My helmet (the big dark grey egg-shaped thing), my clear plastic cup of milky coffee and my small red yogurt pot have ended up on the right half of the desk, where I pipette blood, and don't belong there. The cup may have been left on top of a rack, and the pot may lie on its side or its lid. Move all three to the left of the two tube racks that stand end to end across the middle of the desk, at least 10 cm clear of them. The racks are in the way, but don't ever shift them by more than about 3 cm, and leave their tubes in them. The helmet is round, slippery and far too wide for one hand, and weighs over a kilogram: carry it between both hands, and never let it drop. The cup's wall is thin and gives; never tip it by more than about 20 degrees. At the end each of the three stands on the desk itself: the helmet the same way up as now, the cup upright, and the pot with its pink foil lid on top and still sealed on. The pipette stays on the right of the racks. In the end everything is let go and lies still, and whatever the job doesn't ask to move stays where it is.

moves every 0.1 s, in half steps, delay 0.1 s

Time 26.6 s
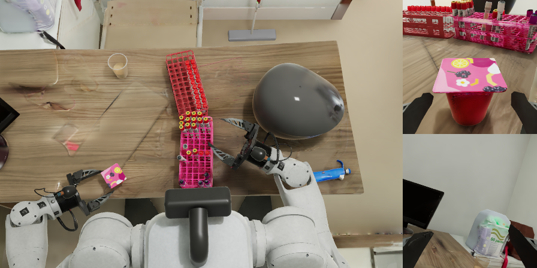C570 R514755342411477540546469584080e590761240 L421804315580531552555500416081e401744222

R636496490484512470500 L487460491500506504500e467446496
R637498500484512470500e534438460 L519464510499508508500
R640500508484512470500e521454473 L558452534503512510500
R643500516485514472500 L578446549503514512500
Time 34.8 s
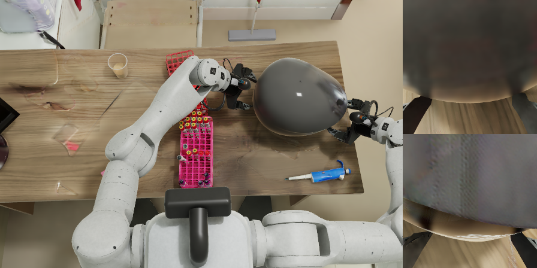C570 R607794373442564551544472585082e618726269 L546791390571570509482530406083e453742320

R472486503504492504500 L533466492501504490500
R472486503505492506500 L535466490503504490500
R474486501503492506500 L535464490503504490500
R474490499502492504500 L535466490503504490500
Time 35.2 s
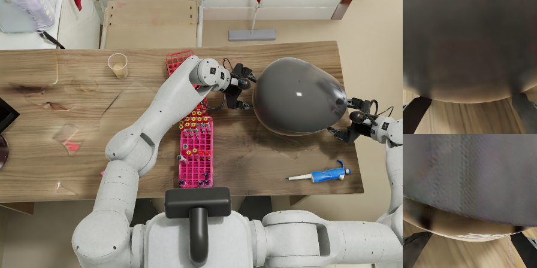C570 R607793373442564551544471585082e618726269 L546791390571570509482530406083e453742320

R474492499502494504500 L535468490501504490500
R474492499502494504500 L535466490501504490500
R472490499503492506500 L535466490503504490500
R474488501505494506500 L535466490503504490500
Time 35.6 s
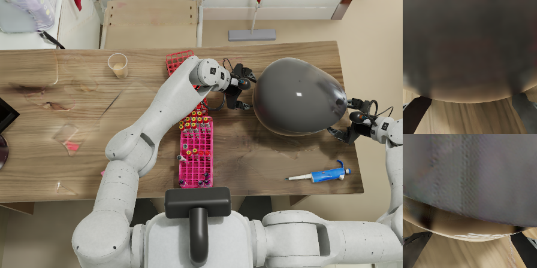C570 R607793373442564551544472585082e618726269 L546791390571570509482530406083e453742320

R474490501505494506500 L535466490503504490500
R472490499502492504500 L533466492501504490500
R472486501502492504500 L533466492501504490500
R472488501503492506500 L535466490503504490500
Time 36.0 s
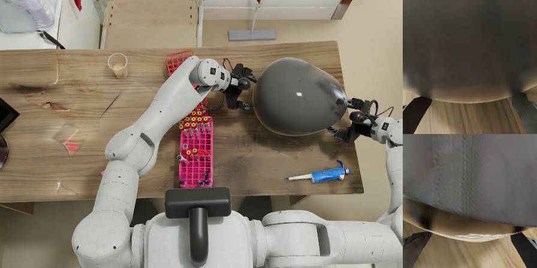C570 R607793373442564551544472585082e618726269 L546792390571570509482529406083e453742320

R474490499503492506500 L535466490503504490500
R474492499503494506500 L535466490503504490500
R473494497502494504500 L535466490501504490500
R474492499504492504500 L535466492501504490500
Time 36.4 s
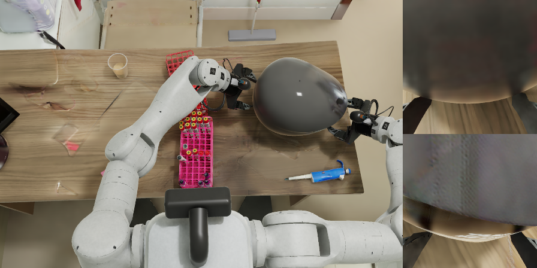C570 R607793373442564551544472585082e618726269 L546791390571570509482530406083e453742320

R472488501505492506500 L533466492503504490500
R472486501505492506500 L535464490503504490500
R474488499503494506500 L535464490503504490500
R474490499503494506500 L535466490503504490500
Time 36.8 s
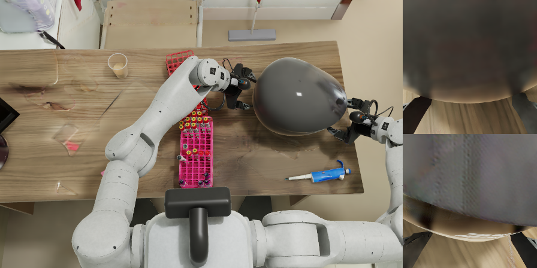C570 R607793373442564551544472585082e618726269 L546791390571570509482530406083e453742320

R474490501502492504500 L535466490503504490500
R472488501504492504500 L535468492503504490500
R472490499505494506500 L533468492501504492500
R472490499503494506500 L533468492501504492500
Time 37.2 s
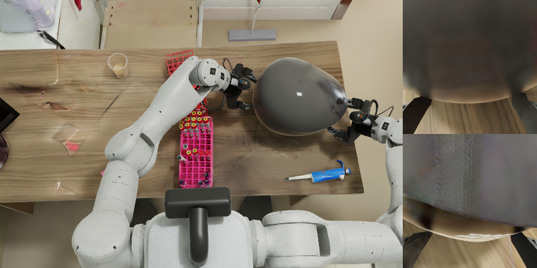C570 R607793373442564551544472585082e618726269 L546791390571570509482530406083e453743320

R474486501503492506500 L535466490503504490500
R474486503505492506500 L535466490503504490500
R474490501504494504500 L535468490503504490500
R472492499502492504500 L535468490503504490500
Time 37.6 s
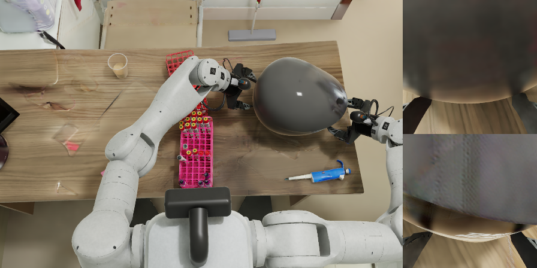C570 R607793373442564551544471585082e618726269 L546791390571570509482530406083e453742320

R472490499503492506500 L535466490501504490500
R472488501503494506500 L533466492503504490500
R474492499503494506500 L535466492503504490500
R474490499502492504500 L535464490503504490500
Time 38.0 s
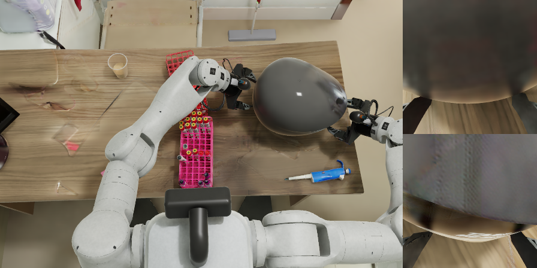C570 R607793373442564551544472585082e618726269 L546792390571570509482529406083e453743320

R474490499505492506500 L535466490503504490500
R474490499505492506500 L535466492503504490500
R474492499503494506500 L535466492501504490500
R472490499503494506500 L535466492501504492500
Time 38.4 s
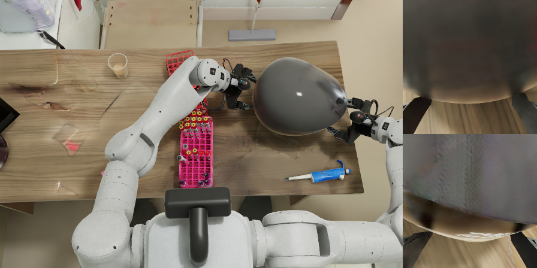C570 R607793373442564551544471585082e618726269 L546792390571570509482529406083e453743320

R474490499503494506500 L535464490503504490500
R474488501502494504500 L535464490503506490500
R474488501502492504500 L535466490503506490500
R472488501505492506500 L535468492503504490500
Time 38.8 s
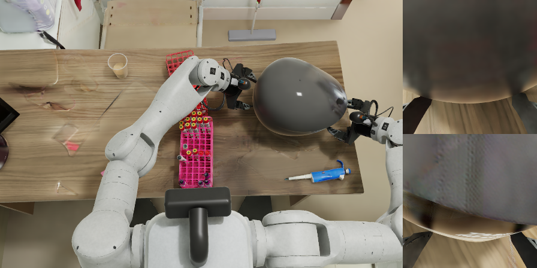C570 R607793373442564551544472585082e618726269 L546791390571570509482530406083e453742320

R474490501505494506500 L535466490501504490500
R474490499503494506500 L535466490501504490500
R474488501503494506500 L535466490503504490500
R474486503504494504500 L535466490503504490500
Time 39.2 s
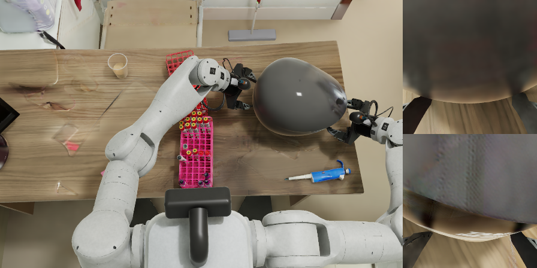C570 R607793373442564551544472585082e618726269 L546791390571570509482530406083e453742320

R474486501504492504500 L535466490503504490500
R472488501503492506500 L535468490501504492500
R472488501503492506500 L533468492501504492500
R474490499505494506500 L535466490503504490500
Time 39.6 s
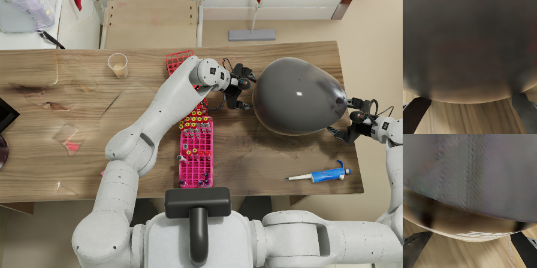C570 R607793373442564551544472585082e618726269 L546791390571570509482529406083e453742320

R476492499502494504500 L537466490503504490500
R474490499502492504500 L535468490503504490500
R472486501505492506500 L533468492501504490500
R472490499503492506500 L533468490501504490500
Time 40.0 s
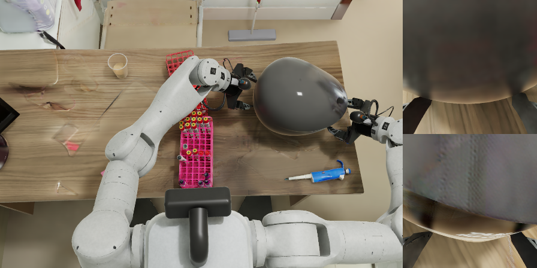C570 R607793373442564551544471585082e618726269 L546791390571570509482530406083e453742320

R472490499503494506500 L533466490503504490500
R474490501502494504500 L535464490503504490500
R472490499502492504500 L535466492501504490500
R472488501505492506500 L533468492501504492500
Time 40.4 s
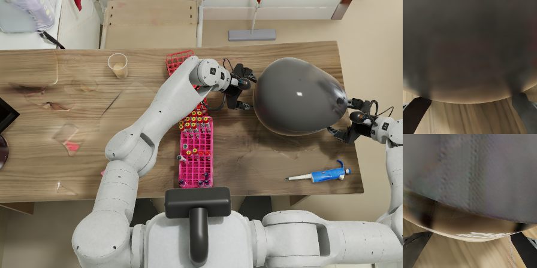C570 R607793373442564551544472585082e618726269 L546791390571570509482530406083e453742320

R472490501505492506500 L535466490503504490500
R464482500505492506500 L525458487503504490500
R453476497502492504500 L515452486503502490500
R445468498502490504500 L507448487501502490500
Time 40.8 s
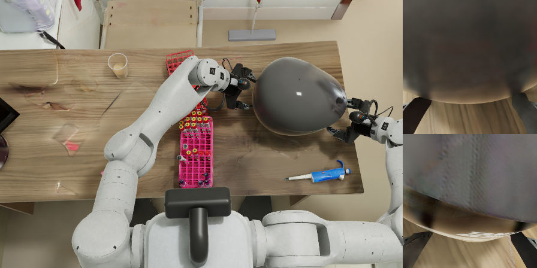C570 R606792373442564551544471585082e619724269 L544790390571570509483530406083e451743320

R443468496503490506500 L504446485501502490500
R437462497503490506500 L498440484503502490500
R431460496503488506500 L494438481503502490500
R427458494503488506500 L490438481501502490500
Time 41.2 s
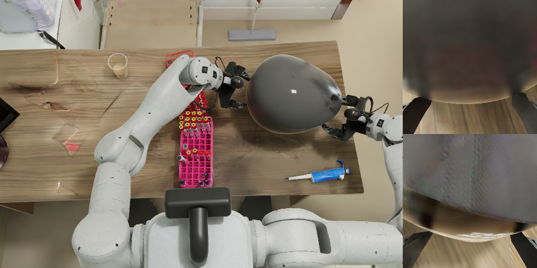C570 R599787373441564550542471586082e620715269 L538785389570570511484530406083e444744319

R427460492502488504500 L490438481501502490500
R428462488502486502500e496548468 L488438483503500490500
R429468480498486504500e498608444 L488438483503500490500
R417456495503488508500e495630442 L484442484503502492500
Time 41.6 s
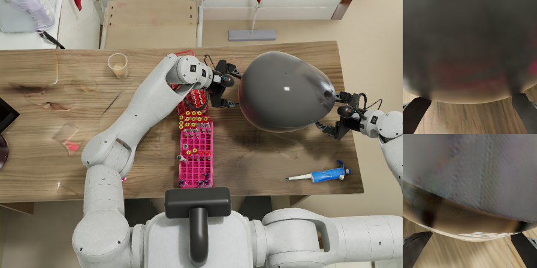C570 R594784371441565548540473587082e620704270 L531777386572569512486530406083e436744318

R406434509507488507500e494624450 L478448486501500494500
R402430509507488505500e493620457 L476452487
R400430507507488505500e492618463 L479452488501500494500
R396428506507488505500e492614469 L477452489502498496500
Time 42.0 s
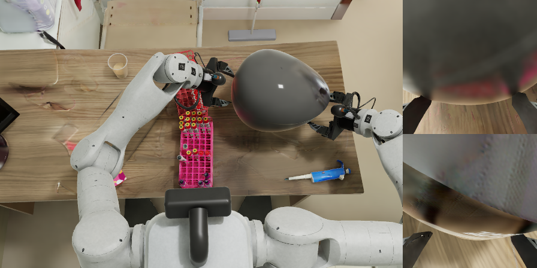C570 R587779371440565547539473588082e621706267 L525771385572569513488530405083e430744316

R396426504507486507500e491610475 L478450486
R394426502507486507500e492602483 L480450486503500494500
R393426500507486505500e491594489 L480448486503500494500
R391424498507484505500e492582497 L478450484501500494500
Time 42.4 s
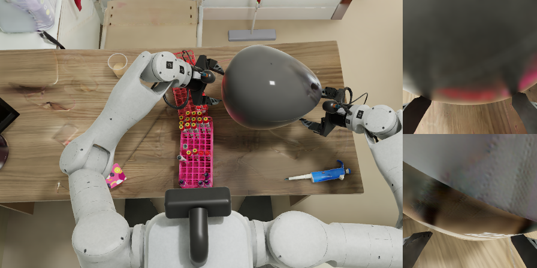C570 R578772372440565547539473588082e621711264 L516764383571569515491530405083e423742314

R389424497507484505500e493568505 L478450484501502494500
R389422499507482507500e495550511 L478450484503502494500
R387422499507482507500e496528519 L478448484504500496500
R397432494507482507500e498504520 L486458483
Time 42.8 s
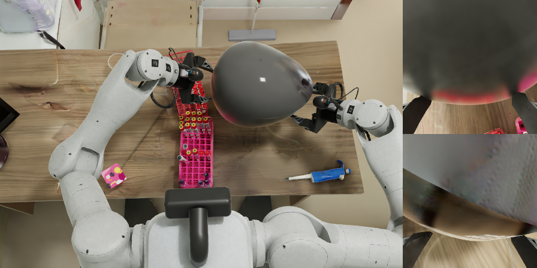C570 R568765373439565546538473588082e620716264 L506758383570569518494530405083e417741311

R416450484507480507500 L499466478501504494500
R429470476501482508500 L505468473501506492500
R429472474501482508500 L503468473501506492500
R431472474501482506500 L503468473503506492500e475486491
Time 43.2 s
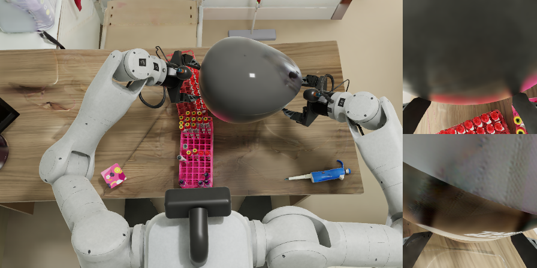C570 R562761374438564546535471589082e620715267 L500756382569570520497530405083e412739309

R435474475501484506500 L501468476503506492500e475482491
R435474475501484508500 L499468478503506494500
R437474477501484508500 L500468480503506494500
R437478479503484506500 L499472478501506494500
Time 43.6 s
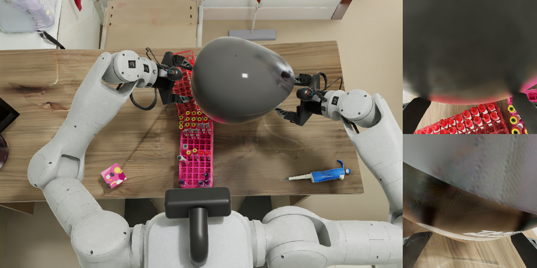C570 R557759373437564544533471590082e621711269 L494754380569569521498530405083e407737306

R437482479503484506500 L497480478501504494500
R437486479501484506500 L497484478501504492500
R439486479501484506500 L496486478501504492500
R439486479503486506500 L496484478503502494500e478490482
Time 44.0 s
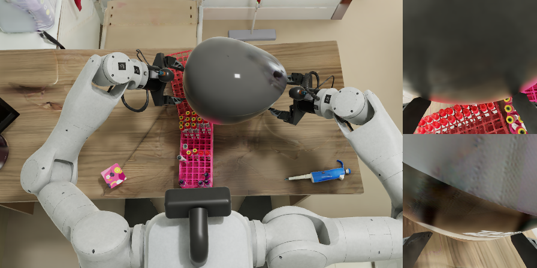C570 R551758373435564541529471591082e620705272 L487754379569569522500530405083e402736302

R439488481503486506500 L496484480503502494500e476486483
R439488479501484506500 L494486481
R449486480501486506500 L504484483502504496500
R450486482501488508500 L504484483
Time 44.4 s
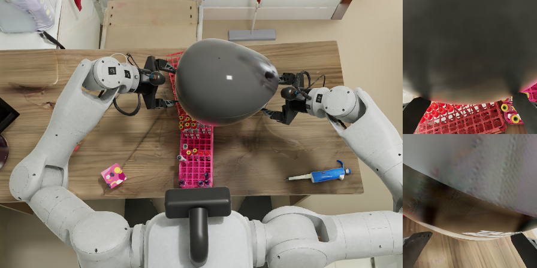C570 R546759373434564540527471592082e620701275 L483754377569569524502531405083e398735298

R444484482501488508500 L498484484501502494500
R439484481503486506500 L494486483501502494500
R440482483503484506500 L494486483503502494500
R440482483503486506500 L494486485503500494500
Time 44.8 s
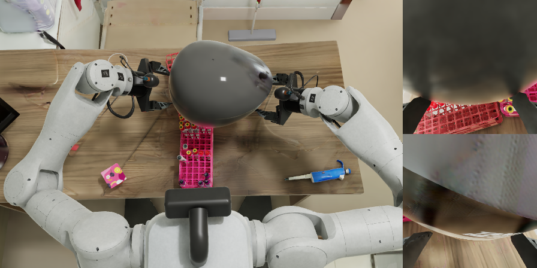C570 R541760373433564538525472592082e618697279 L478754375568569525504530405083e395734295

R442482483503486506500 L494486485503500494500
R439482481501486508500 L492486485
R450482482501486508500 L501486488502502496500
R450482484503488506500 L503486488
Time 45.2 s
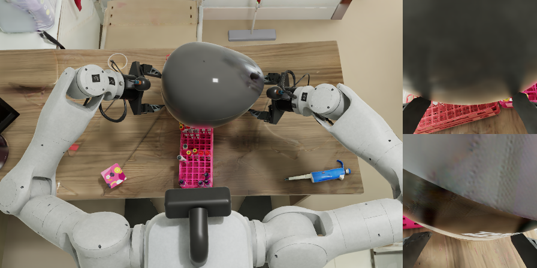C570 R535760373432564536522472593082e616693283 L472755374567569527507530405083e392733290

R446482484503488506500 L499484488503502494500
R440480483503486508500 L492486487503500494500
R440482483503486508500 L492488485
R440482483503486506500 L492486487504500496500
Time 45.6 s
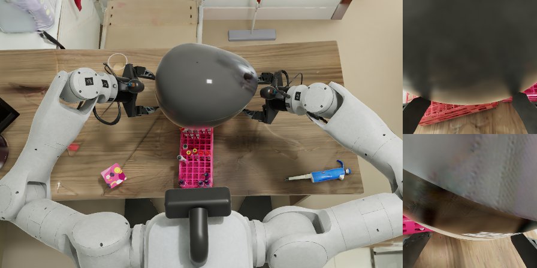C570 R530761373431564534520471594082e614690287 L467755372567569528509530405083e389732286

R440482483501486506500 L492486487
R440482483501486508500 L492486487501500494500
R442480483503486508500 L492488487501500494500
R452478483503488506500 L503486492503502494500
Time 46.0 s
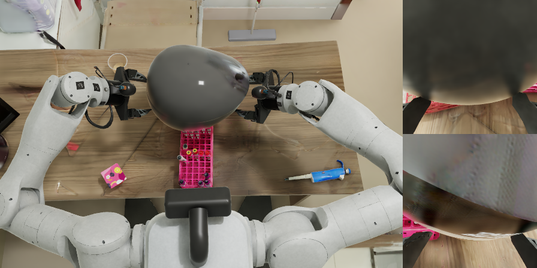C570 R525762373430564532517472594082e612688292 L461756370566569530512530405083e387730281

R450480482503488506500 L503486492503502494500
R444482482501488508500 L497486490503502494500
R439482481501486508500 L492486487504500496500
R440480483503486508500 L493486489
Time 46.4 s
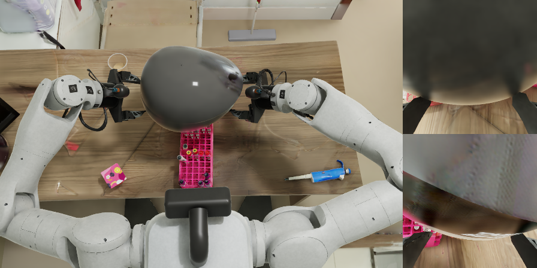C570 R521762373430564531516472595082e610686295 L457756369565569531513530406083e385729278

R442480483503486506500 L493486489503500494500
R442480483501486506500 L493486489503500494500
R440480483501486508500 L491486491503500494500
R440480483503486508500 L491486491503500494500
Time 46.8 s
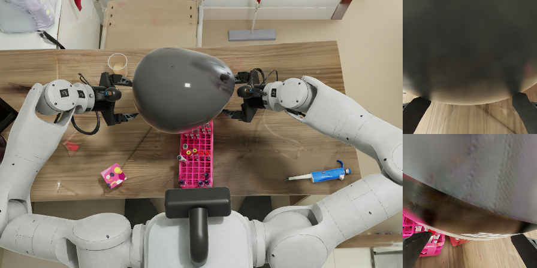C570 R514762373429564528512472595082e607684299 L451756368564569533516531406083e383725273

R452478483503488508500 L503486494501500494500
R452478483501488508500 L503486494
R446480482501488508500 L497484492503500494500
R440480483503486508500 L491486491506500495500
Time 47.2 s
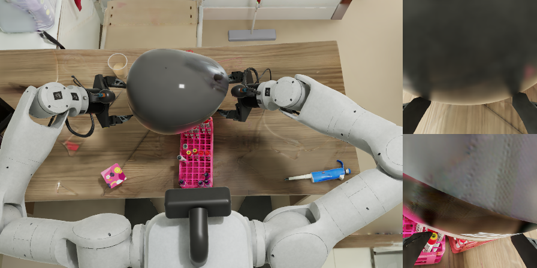C570 R510763373428564527510472595082e604684303 L447757366564569534518530406083e381722269

R438480483501486508500 L491488491504500496500
R439482481501488508500 L491488491503500494500
R440480483503488508500e484504520 L491486493503500494500
R439480481501486508500 L491488491504498496500
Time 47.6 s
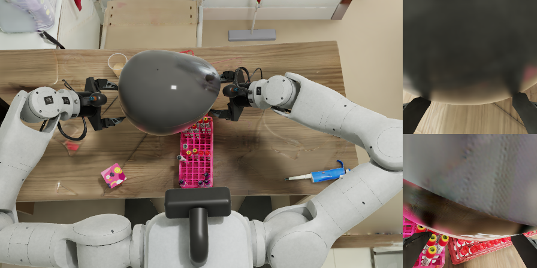C570 R504764373427564525508472596082e600683307 L441758365563569536520530407083e380717265

R440480483501486506500 L491486493503498494500
R451480479501488506500 L504486496503502494500e499492492
R453482479501490506500 L504486498503502494500
R447484480501488506500 L498488496503500494500
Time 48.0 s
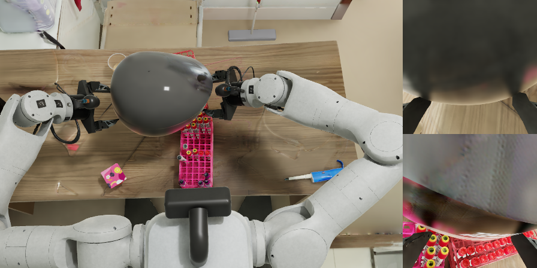C570 R499764374427564524506472596082e597684310 L437758364562569537522530407083e379712261

R439484479501488508500 L491490493504500496500
R439482481501488508500 L491488495504500496500
R439484479501488508500 L491490495503500494500
R439482481501488508500 L491492495503500494500
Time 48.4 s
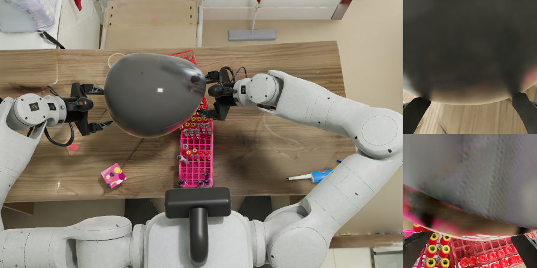C570 R493765374427565522504472596082e594684314 L431759362561569539524531408083e379707259

R439482479501486508500 L491492495503498494500
R439480481501486508500 L491490495503498494500
R449478480501490508500 L502488498503500494500
R451480479501490508500 L504490500504502496500
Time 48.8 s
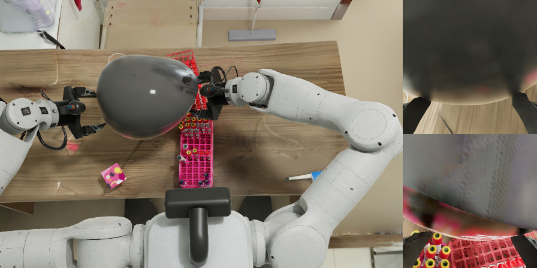C570 R489766374426565520501472596082e590684317 L427760361560569540526530408083e379701257

R445486478501490508500e486510516 L500490500505502493500
R439486479501488508500e480512518 L494494499503500494500
R441486479501488508500 L496494498503500494500
R441486479501488508500 L496492498505500493500
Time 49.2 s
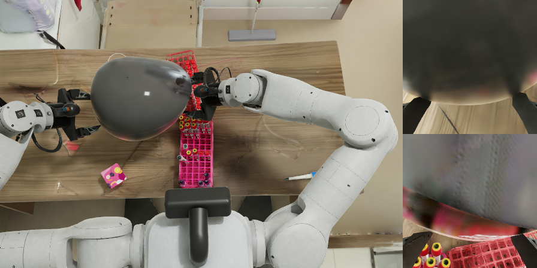C570 R484768374426565519500472596082e588686319 L422762360559570540527530409083e379699256

R441486477501490508500 L496492498505500493500
R439484477501490508500 L494492499503500494500
R439484479501488508500 L496492500503500494500
R451482479501490508500 L506486503505502493500
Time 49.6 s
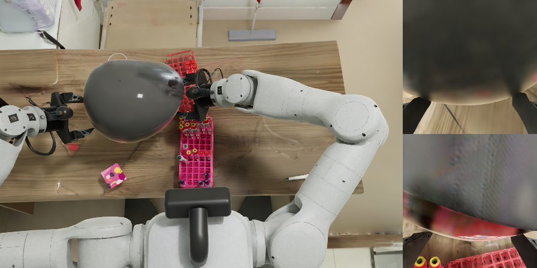C570 R477770373426565518498471596082e583687323 L416765358558570541529530409083e380696255

R451484477499490508500 L508488503505502493500
R445486478499490508500 L502492504505502493500
R439488475501490508500 L496496502505500493500
R441488475501490508500 L498496502505500493500
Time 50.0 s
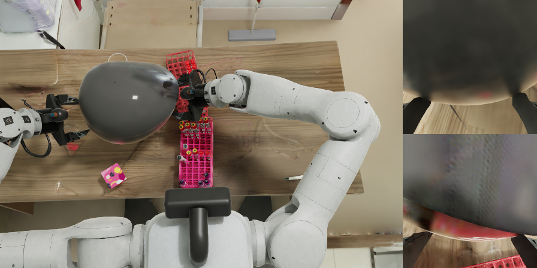C570 R473772373426565517497471596082e579688325 L412766357558570542529531409083e380695255

R441488475499490508500e463494514 L498496502505500493500
R441488477499490508500e461492514 L498494504505502493500
R443490474501488508500 L498494504505502491500
R443490474501490508500 L500496504505502491500
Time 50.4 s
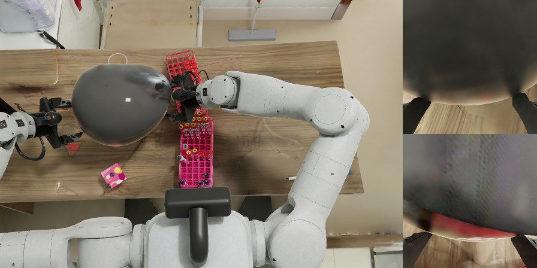C570 R467774373425565516496471596082e574688327 L407769356557570543531531410083e380695255

R453486475499490508500 L513492505505502493500
R451484475499490508500 L511492507505502493500
R445486476499490510500e465494508 L505492507505502493500
R440490473499490510500e457494511 L499498506505502493500
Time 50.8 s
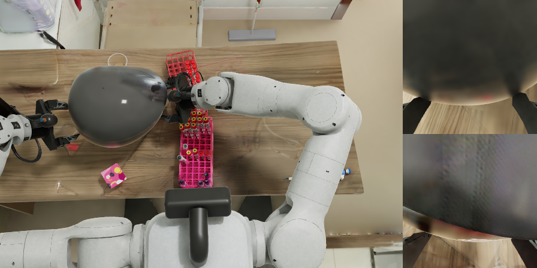C570 R464776373425565516495471596082e570689329 L404771356557570543531530410083e380695255

R444494472501490508500 L503498506507502493500
R444494472499490508500 L503498506505502491500
R442494470499490508500 L501498506505502493500
R440490473499490508500 L501498510507502493500
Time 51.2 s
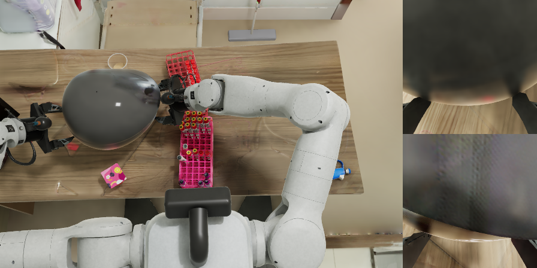C570 R459780373425565515494471596082e563689331 L398774354557570543532530410083e380697256

R439488473499490508500e457496507 L499498510507502493500
R448484472499492508500e462488502 L511494509505502493500
R452486471499490508500 L513494509505502493500
R448490472499490508500 L507494509505502491500
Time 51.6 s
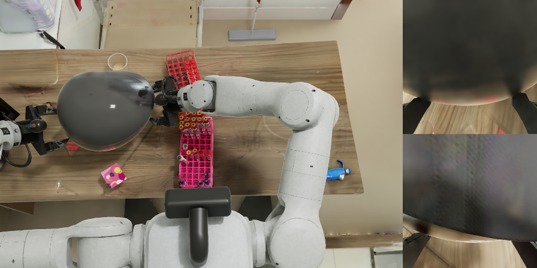C570 R455782373425565515494471595082e558690332 L395776354556570544533530410083e379698256

R440494469499490508500 L501500508505502491500
R440492471499490510500 L501500510507502493500
R438490471497490510500e454500501 L501498510507502493500
R438490469497490510500e450496500 L501498510507500493500
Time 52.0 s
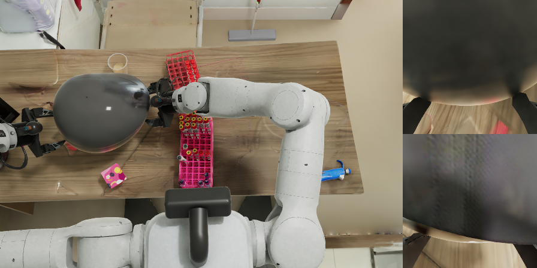C570 R450785372425565514493471595082e554692333 L390779353556570544533530410083e379701257

R440492471501490508500 L501500510507502493500
R442494470499490508500 L503498512507502493500
R450490469497490508500 L514492513507502493500
R450488469497492508500 L512490515507502493500
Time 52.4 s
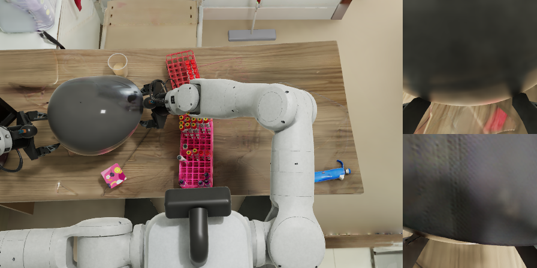C570 R445787372425565514492470595082e546692333 L386782352556570544534530411083e379703257

R444490468497492508500e457498497 L504494514507502493500
R438492467497492508500e449498496 L500498514507502493500
R440490473499490510500 L502496516509502493500
R440490473499490510500 L504494518509502493500
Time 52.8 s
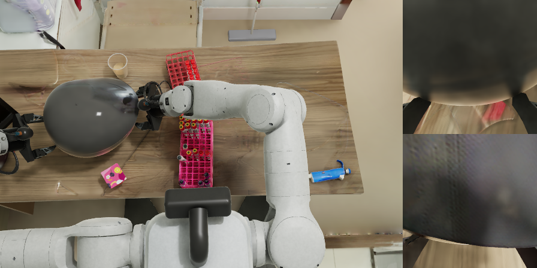C570 R441790371425565513491471595082e541693333 L381785351555570544534529411083e379706258

R440494471499492510500 L504496516507502493500
R440494469497492508500e457506493 L502498516507502493500
R440494469497492508500e455506491 L502496516509502493500
R451484473499490510500 L512490519509502493500
